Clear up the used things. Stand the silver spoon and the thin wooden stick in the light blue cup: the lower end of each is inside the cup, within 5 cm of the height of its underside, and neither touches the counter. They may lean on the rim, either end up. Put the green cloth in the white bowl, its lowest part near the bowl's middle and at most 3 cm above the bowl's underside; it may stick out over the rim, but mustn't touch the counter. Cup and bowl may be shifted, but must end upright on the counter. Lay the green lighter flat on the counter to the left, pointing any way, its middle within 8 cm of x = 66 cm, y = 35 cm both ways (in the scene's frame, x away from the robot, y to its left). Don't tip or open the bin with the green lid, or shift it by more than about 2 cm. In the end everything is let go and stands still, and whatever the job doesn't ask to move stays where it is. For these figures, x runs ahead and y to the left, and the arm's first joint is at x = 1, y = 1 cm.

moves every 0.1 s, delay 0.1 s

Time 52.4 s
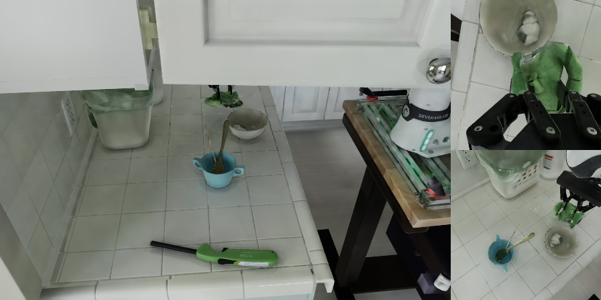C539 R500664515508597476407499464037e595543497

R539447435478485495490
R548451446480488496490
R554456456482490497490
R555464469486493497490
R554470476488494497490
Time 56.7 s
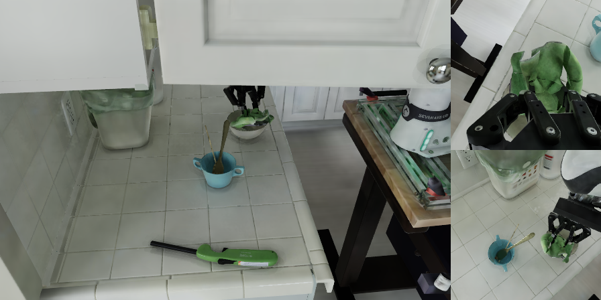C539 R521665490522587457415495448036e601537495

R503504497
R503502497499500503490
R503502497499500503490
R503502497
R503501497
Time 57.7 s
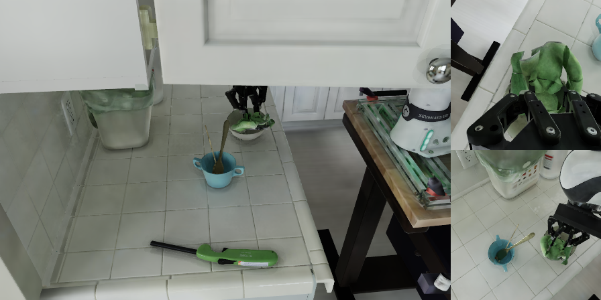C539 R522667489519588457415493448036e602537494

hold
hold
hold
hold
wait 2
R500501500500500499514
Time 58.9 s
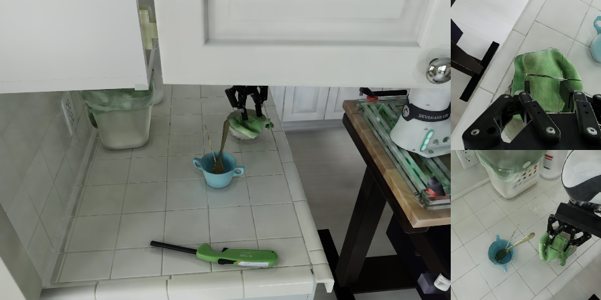C539 R522666489519588456415492448048e603536495

hold
hold
hold
hold
hold
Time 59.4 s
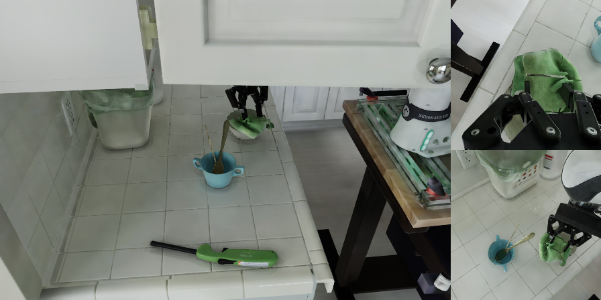C539 R522666489519588456415492448048e603536495

hold
R498500501
R497494504
R496487507
R495476513
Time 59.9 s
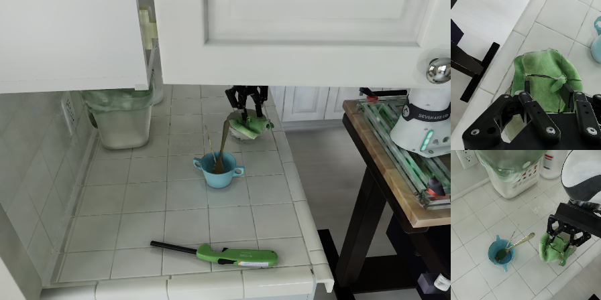C539 R522665489519588456415492448048e603536495

R494467518
R506457520
R518449519
R530449515
R537452510
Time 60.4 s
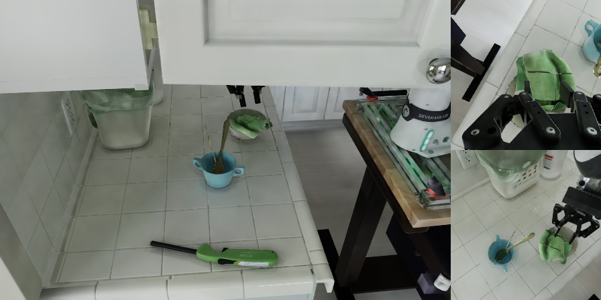C539 R521653494520587455415492448048e607534496

R538462506
R536472503
R528483502
R521492501
R515497501
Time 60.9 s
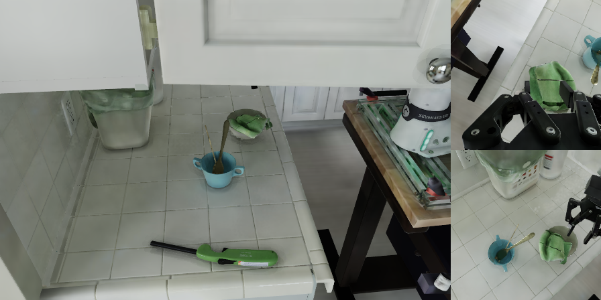C539 R529643496519587455415492448048e617529497

R512499502
R511499502
R510498502
R508498502
R505498501
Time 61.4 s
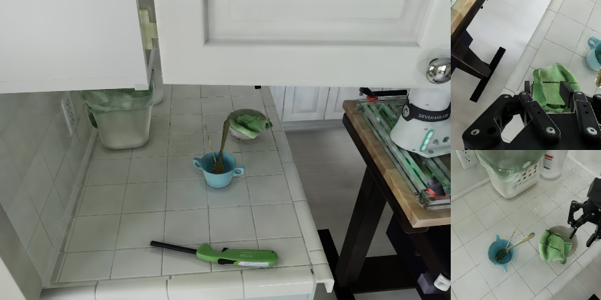C539 R531643496520587455415493448048e619528497

R502498501
hold
R498502501
R498502500
R498502500
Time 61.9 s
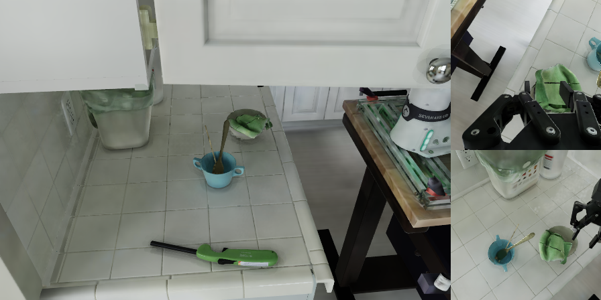C539 R532642496519588456415493448048e621527496

R498502500
R498501500
R498501500
R498501500
R498501500
R498501500
R498501500
R498501500
R498501500
R498501501
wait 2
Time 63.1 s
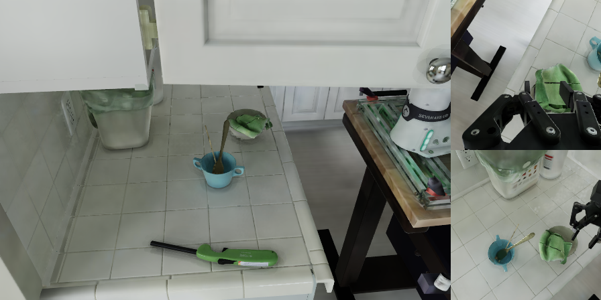C539 R532643496519588456415493448048e621527496

hold
hold
hold
hold
hold
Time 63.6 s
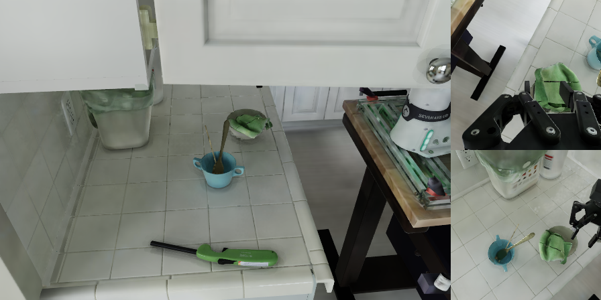C539 R532643496519588457415493448048e620527496

hold
hold
hold
hold
hold
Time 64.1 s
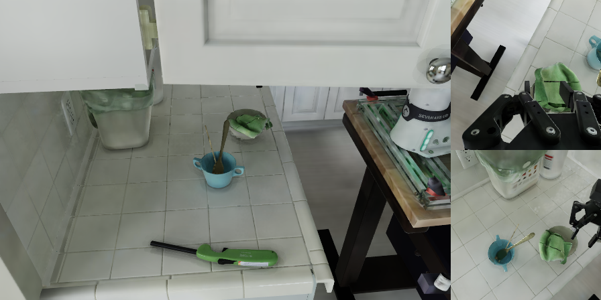C539 R532643496519588457415493448048e620527496

done
